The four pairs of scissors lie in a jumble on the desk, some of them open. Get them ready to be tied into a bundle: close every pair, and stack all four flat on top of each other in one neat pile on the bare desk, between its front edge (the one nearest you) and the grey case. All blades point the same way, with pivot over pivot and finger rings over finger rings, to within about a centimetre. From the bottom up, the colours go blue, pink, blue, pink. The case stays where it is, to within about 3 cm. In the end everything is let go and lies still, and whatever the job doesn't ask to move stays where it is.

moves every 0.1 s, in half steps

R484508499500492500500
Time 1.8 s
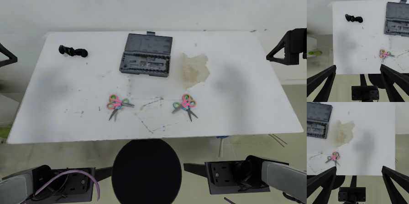C566 R583564312498590544600500505089 L406561308499588548600501501090

R465516501498484500500
R441528502498478500500
R423532501498472500500
R431526500500476500500
R433522501502480500500
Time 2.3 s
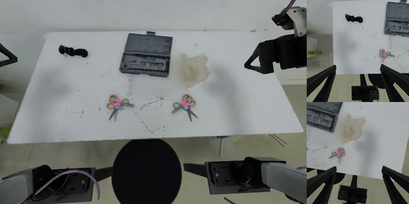C566 R571570313491591540598501521089 L406561308499588548600501501090

R431522502504482499500
R421528502504482499500
R445518501504490501500
R445518503504490501500
R440518506504490501500
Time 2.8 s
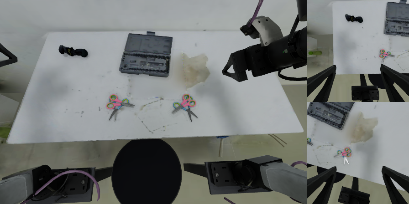C566 R558576313487591538594500533089 L406561308499588548600501501090

R423528503502484500500
R444524503502488500500
R446528507500490500500
R440532508500488500500
R420538506500482500500
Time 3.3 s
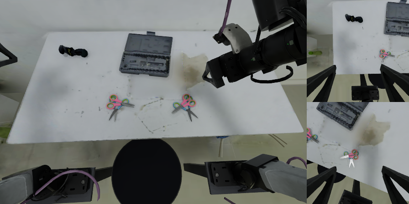C566 R544581313482591536590500544089 L406561308499588548600501501090

R440530504500488500500
R442528505500488500500
R438528508500488500500
R422538505500482498500
R440530504500488498500
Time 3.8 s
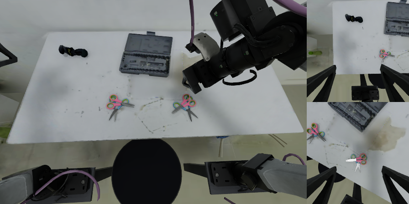C566 R530587313478592532584500555089 L406561308499588548600501501090

R442528504500488500500
R438528504500486500500
R421536504500482500500
R438528504500486500500
R436522507502486502500
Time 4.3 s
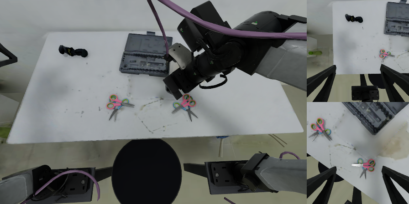C566 R519595313477593528577500563089 L406561308499588548600501501090

R431518510502484502500
R412524509502480502500
R430516508502484502500
R432516507503484504500
R428514506503482504500
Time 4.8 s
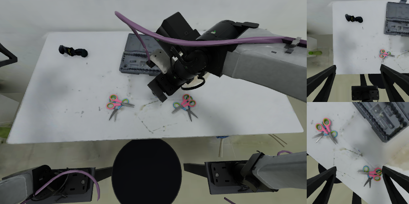C566 R507600314475593525571500570089 L406561308499588548600501501090

R411522505502478502500
R429518502502480502500
R431520502502480502500
R427520502500480502500
R409526504500476502500
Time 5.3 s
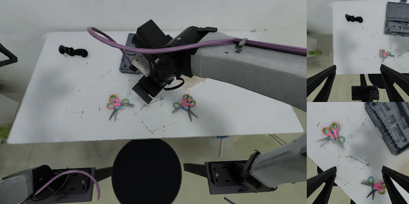C566 R493606315473594523563499578089 L406561308499588548600501501090

R428522498500480502500
R432524495498478500500
R428522496498478500500
R410528498498474502500
R434526489496478501500
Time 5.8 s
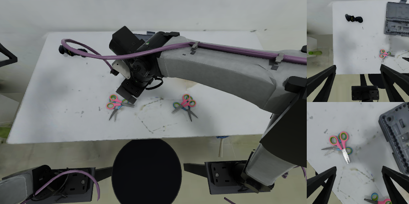C566 R479611316470593520553499585089 L406561308499588548600501501090

R436530484496478499500
R431528489496478499500
R421530493496476499500
R438530484495478497500
R453532479493478495500
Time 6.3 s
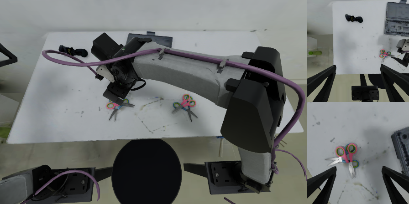C566 R466616317468593517543498590089 L406561308499588548600501501090

R464526481493480495500
R462524485493480497500
R470524482493480495500
R475524478493482495500
R479522478493484495500
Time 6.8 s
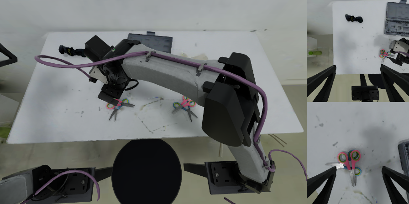C566 R460619318468594514535498594089 L406561308499588548600501501090

R482520479493484495500
R482520481493482495500
R484522481493480495500
R487522478493482495500
R491520477493486495500
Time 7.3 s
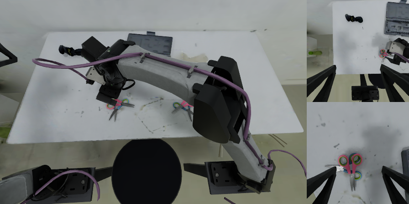C566 R457621318468594511529498596089 L406561308499588548600501501090

R494516479493490495500
R494512479493492497500
R496512480493492497500
R496512480493494497500
R496512480493494497500
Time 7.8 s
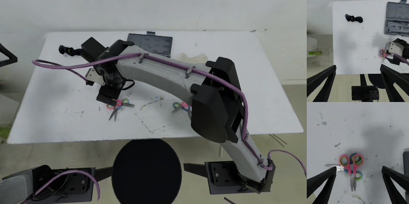C566 R456622317468594510526499596089 L406561308499588548600501501090

R496512482495494497500
R498508488
R501504494
hold
hold
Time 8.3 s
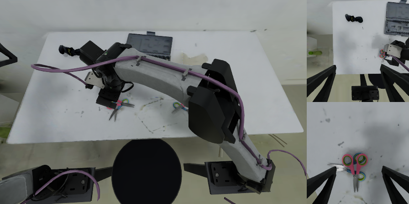C566 R456623315469595507524500597089 L406561308499588548600501501090

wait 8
R496514499
R491528496
R491536494
R490542490500498500500
R488542490
R488540490
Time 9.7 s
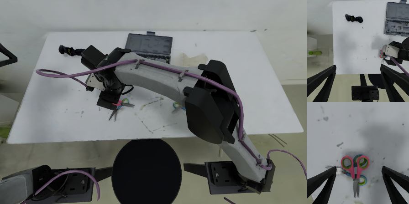C566 R455627314468595507523500597089 L406561308499588548600501501090

R488532490
R490532490
R492532491
R494530491
R496532493
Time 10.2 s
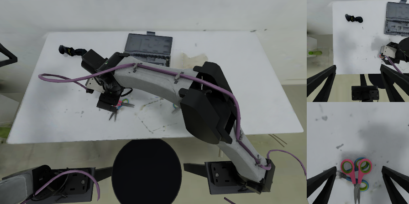C566 R454630314468594508523500597089 L406561308499588548600501501090

R498530492
R498528492
R498526492
R496520493
R496520493
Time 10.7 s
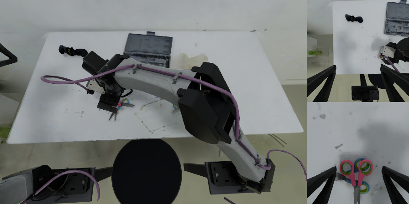C566 R454631314468594508522500597089 L406561308499588548600501501090

R498520492
R498518492
R499516494
R501512496
R502506500
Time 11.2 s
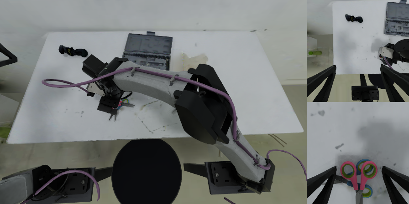C566 R453634313468595507522501597089 L406561308499588548600501501090

hold
R500496502
R500496502
R500496502
R500496502
R500496502
R500496502
R500496502
R500496502
R500496502500498500460
R500496502500498500460
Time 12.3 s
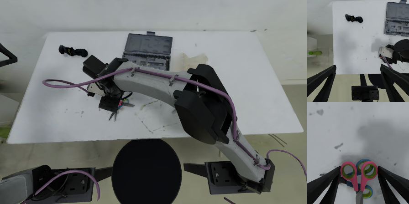C566 R454634313469595507523500597066 L406561308499588548600501501090

R500496502500498500460
R500496500500500500460
R500496502500500500460
R500496502500500500460
R496486503
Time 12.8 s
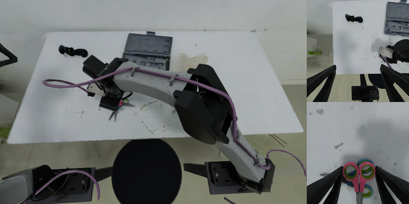C566 R454634313469595507523501597062 L406561308499588548600501501090

R493474505
R493458507500504502490
R499456504500506500490
R536466497497514496490
R566470493497522496490
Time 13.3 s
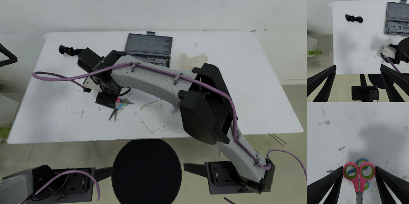C566 R455628313470595507525501597062 L406561308499588548600501501090

R589472488498524498490
R584458502505524507490
R575450516511524514490
R541458522511518516490
R543468520509516513490
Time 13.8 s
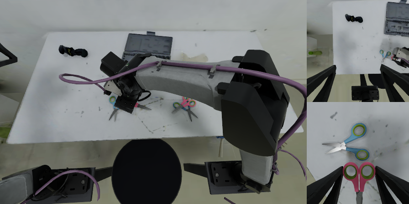C566 R472627309474596508536502593062 L406561308499588548600501501090

R550474515509518513490
R571478506506518509490
R579472509508520509490
R574468514510520510490
R572474512508520511490
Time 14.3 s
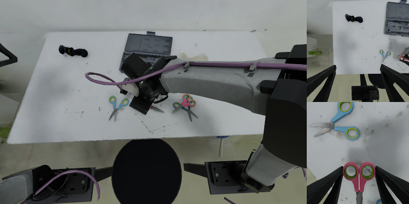C566 R488626308475596511544502590062 L406561308499588548600501501090

R575478509508520509490
R577482509508522509490
R577482507508520509490
R579482509508520509490 L508510498496502501500
R579482509508520509490 L516522497494504499500
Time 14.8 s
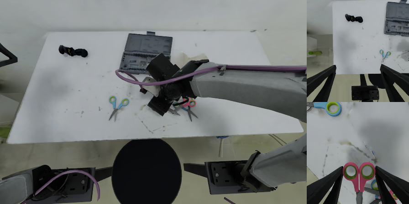C566 R505626307475596515555501584062 L406562308499588547600501501090

R577484507507518507490 L520530496490504500500
R578486505507518507490 L532542496488504500500
R580488502507518505490 L540550496488504500500
R582490502507516505490 L542558494486502501500
R580490500507514505490 L544560493488500502500
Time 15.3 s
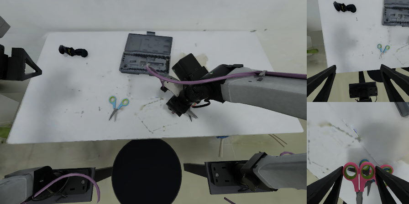C566 R523625307477596519566501575062 L414573307503593538600499495090

R578490501507512505490 L544558493490500502500
R575492497505512505490 L548562495492500502500
R551494498505508505490 L530540498
R552496494503506505490 L533540500496496503500
R557496491503508505490 L536544499496496503500
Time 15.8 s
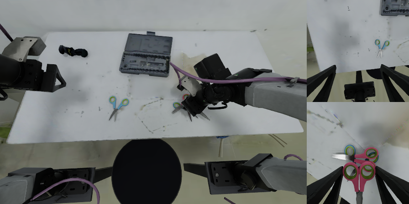C566 R537625307479595522572500569062 L423584306503595531600500491090

R574496491503510505490 L548560495492500502500
R553494491503506504490 L532548496492498502500
R551498490501506504490 L531548500492496502500
R556500485501506504490 L537556501491498504500
R574502481499510504490 L548572496487500505500
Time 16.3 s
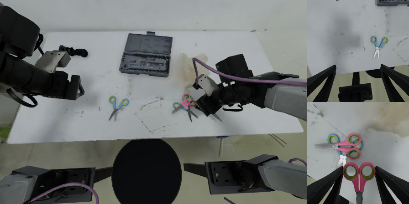C566 R551624307481595526579499562062 L432595305504597525599499488090

R556500483501506504490 L536556497489498504500
R550500484501504504490 L533554500490496502500
R554502483499504504490 L536556499491498504500
R570502482499508504490 L545572493487500505500
R552502484501504504490 L535558493489500504500
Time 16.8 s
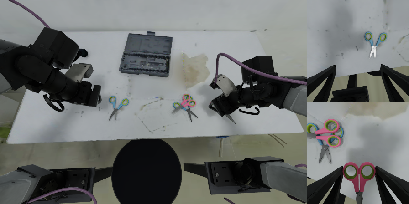C566 R565624306484595527584499554062 L441607303503599516599500484090

R541502482501502504490 L534556495491498504500
R537502482501502504490 L538556496491498504500
R544502483501506506490 L545568493487500505500
R534502485501506504490 L533560491489500504500
R520502486501504504490 L525550491489498504500
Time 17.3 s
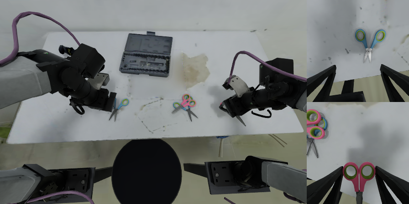C566 R575624305486595528587499548062 L449618303502599510598500482090

R512502487501502506490 L521542494490498502500
R512502487501504506490 L523542491488500502500
R510502488501504506490 L520538490488500502500
R504502487 L516530489488500502500
R500502488 L512522489490500502500
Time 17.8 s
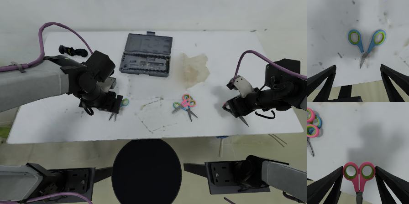C566 R578624305486595529589499546062 L453625303501600507598500481090

R496502489 L510518490490500502500
R494502489 L511518492490502502500
R494502489 L511518492490502502500
R494502489 L511518494490502502500
R494502489 L511514496490502502500
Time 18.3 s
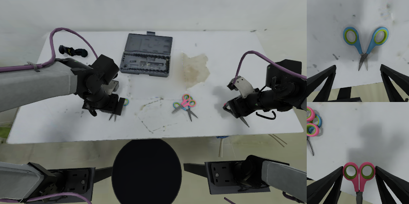C566 R578624304486595529589499546062 L454629302500600502598500480090

R494500491 L509508496492502502500
R495500497 L507502496
L505500497
L504498497
L504498497
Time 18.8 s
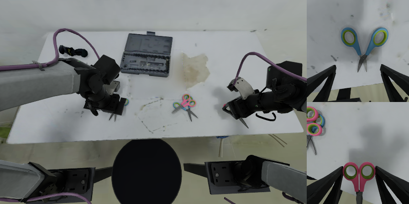C566 R578624303484594529589501546062 L455630303500600502598500480090

L503500495
L503500493
L500502490
L498500492
L497500496
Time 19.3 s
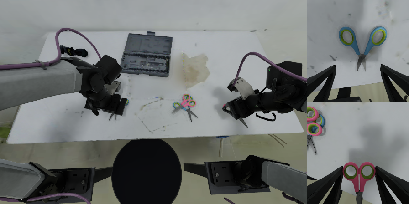C566 R578624303484594529589501547062 L455630302500600500598500479090

hold
hold
hold
L504510501502500500460
L508518500502502500460
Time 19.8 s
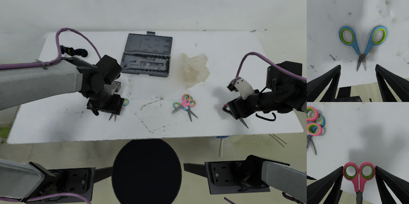C566 R578624303484594529589501547062 L455630302499600499598500479060

L512524500502502500467
L512524500502502500487
L508524498502500500493
L506524499
L504522497
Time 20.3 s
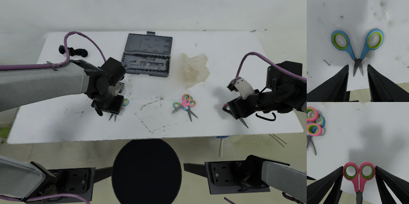C566 R578624304484594529589501547062 L458633303500600500597500477038

L501522494
L498520492
L496518493
L496516493
L495514493
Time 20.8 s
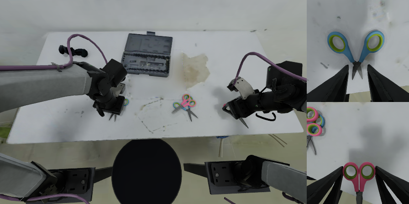C566 R578624304484594529589501547062 L458634303500600501597500477038

L495512493
L494512491
L494512491
L495510493
L498504498
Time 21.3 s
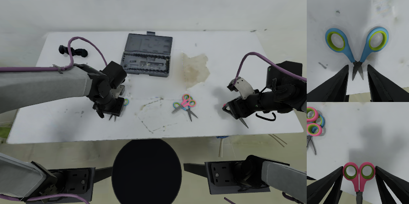C566 R578624304484594529589501547062 L458636302500600500597500478038

hold
hold
hold
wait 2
L500500498498502500493
L500500498498502500493
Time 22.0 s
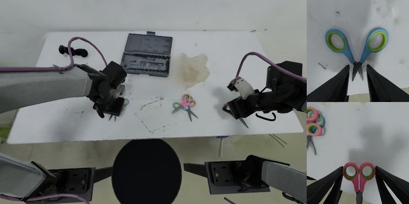C566 R578624304484594529589501547062 L458636302500600500598500478033

L500500498498502500490
L500500498500502500494
L500498498500502502490
L500498498500500502493
L499498496500500500490
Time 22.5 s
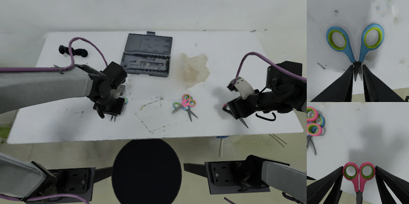C566 R578624304484594529589501547062 L458636302500600500597500477017

L500498498500500500493
L498498498500500500485
L498498498500500500487
L500486502500500500488
L501476504500500500488
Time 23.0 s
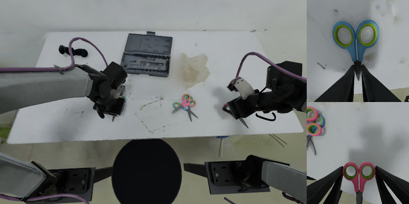C566 R578624304484594529589501546062 L458636301499600499597500477013

L507458507500500500488
L515440515
L542434526
L563438530505500497490
L581456529
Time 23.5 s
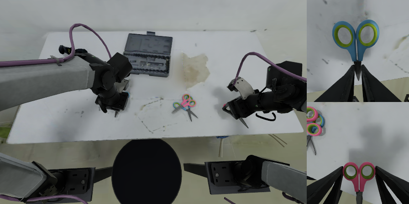C566 R578624304484594529589501546062 L464627304500600500597500475013

L585480526
L580498523
L578502525498494502490
L582498531500494500490
L586496534
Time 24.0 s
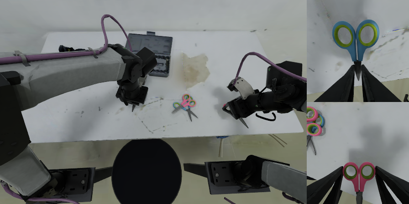C566 R578624304484594529589501546062 L482627309500600500597500474013

L560496525
L551504520
L542510516498494502490
L549514521
L542512516
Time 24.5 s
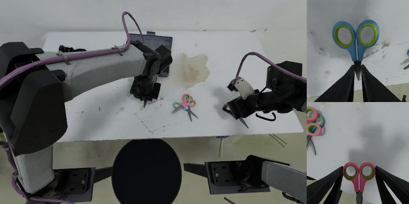C566 R578624304484594529589501546062 L492629313499600499597501475013

L531514510
L520514510
L519516513
L519516513
L516516511
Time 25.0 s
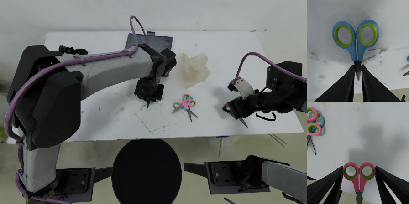C566 R578624304484594529589501546062 L495632314498600498597502476013

L516514511
L515516511
L513516512
L512518510
L510514508
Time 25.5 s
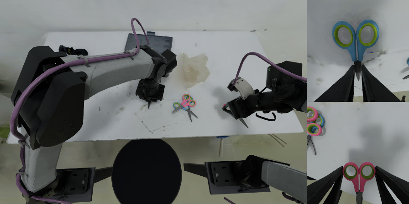C566 R578624304484594529589501546062 L496634314499600499597501476013

L507514507
L505512505
L505510505
L505510503
L505510503
L505510503
L502508502
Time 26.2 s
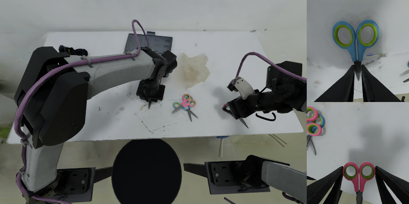C566 R578624304484594529589501546062 L496635315499600499597501477013

hold
hold
hold
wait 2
L500498500500502500540
L500498500500502500540
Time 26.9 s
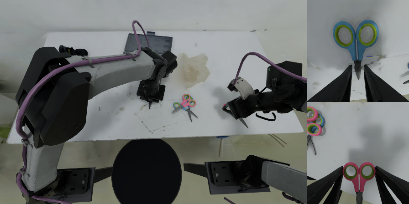C566 R578624304484594529589501546062 L497635315499600499597501477037

L500498500500500500532
hold
hold
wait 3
L502488502
L503476504
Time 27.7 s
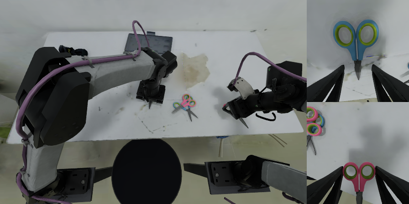C566 R578624304484594529589501546062 L497635315499600499597501477055

L510458508504508499500
L519440513509516496500
L542440508515530493535
L560442504521542492535
L582450504522544489518
